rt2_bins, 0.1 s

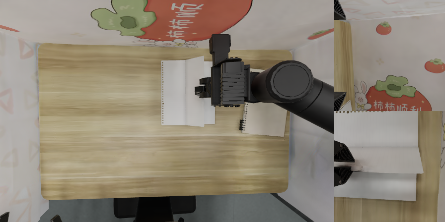R 351 -176 93, 0 0 -100, 1 -100 0, 9. L 65 281 277, 99 -11 -13, -11 -99 0, 108. Camera 304 -6 699, -3 -7 -100, 0 -100 7

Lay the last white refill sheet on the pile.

0 129 117 122 128 128 127 255 128 128 128 128 128 128 0
